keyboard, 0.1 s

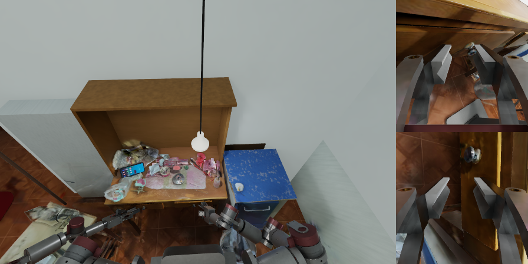R 25 1256 467, -32 79 52, -2 -56 83, 32. L -405 1239 449, 61 54 59, 79 -49 -37, 30. Camera 1200, 0 73 68, 100 -1 0

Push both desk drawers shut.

R> d1 r2 s4 L> r1 s3
